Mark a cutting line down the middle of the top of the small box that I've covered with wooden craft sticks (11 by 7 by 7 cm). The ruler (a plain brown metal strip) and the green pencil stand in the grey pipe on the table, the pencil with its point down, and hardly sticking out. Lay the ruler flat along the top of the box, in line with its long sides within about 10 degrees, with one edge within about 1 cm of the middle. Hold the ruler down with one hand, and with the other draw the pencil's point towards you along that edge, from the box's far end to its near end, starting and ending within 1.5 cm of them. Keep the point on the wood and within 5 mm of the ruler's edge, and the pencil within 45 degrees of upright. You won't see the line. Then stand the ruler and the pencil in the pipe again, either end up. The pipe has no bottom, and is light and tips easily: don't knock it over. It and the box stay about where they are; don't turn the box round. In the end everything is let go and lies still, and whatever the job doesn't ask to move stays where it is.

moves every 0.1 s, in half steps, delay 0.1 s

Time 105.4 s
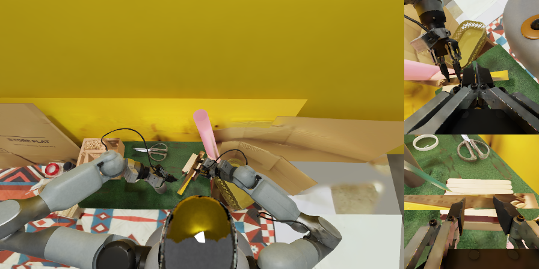C566 R492797342430561537547500588040e613746253 L477768313581558494458549424003e361686259

R504506498 L495500488
R504506500 L497500492
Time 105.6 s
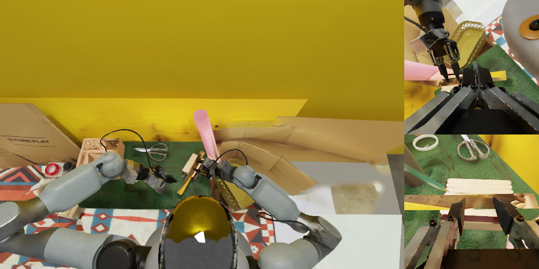C566 R492797342430561537547500588040e613746253 L477768312581558493458549424003e361686258

R504506500 L500500496
R504506498 L500500496
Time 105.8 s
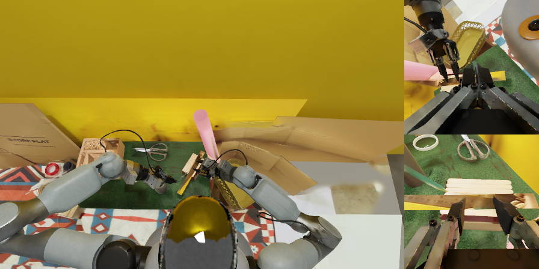C566 R492797342430561537547500588040e613746253 L477768312581558493458549424003e361686258

R504506498 L500500496
R504506500 L500500496
R504506500 L500500496
R504506498
R504506498
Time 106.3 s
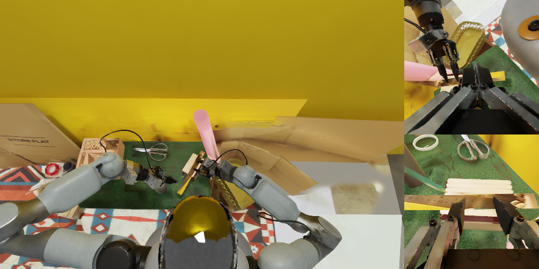C566 R492797342430561537547500588040e613746253 L477768312581558493458549424003e360686257

R504506498
R504506500
R504506500
R504506498
R504506498
R504504500 L500488500
R506504499 L500472498
R509482493510496499500 L496458502498498500498
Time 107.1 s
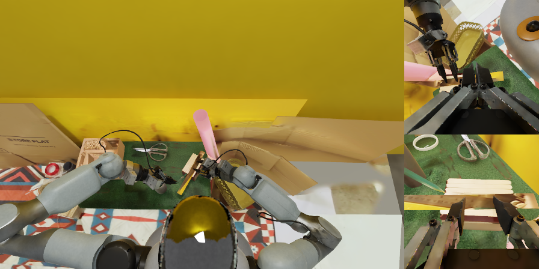C566 R492797342430561537547500588040e613745253 L476766311581559493458548423003e360686256

R513458485522492496500 L492454505496496500498
R499460474530486497500e537462486 L485448508492492499498
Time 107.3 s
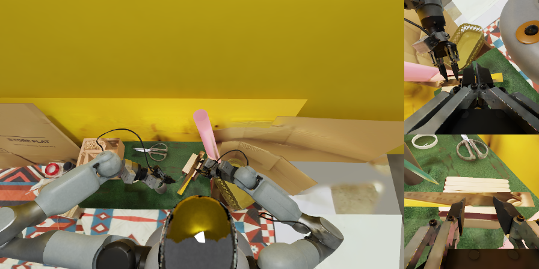C566 R495794341431560540545493589040e616743251 L475761311580559492458547422003e360687253

R485474467534484499500e529470485 L477442508488490499498
R486496463534484495500 L471440511486488501498
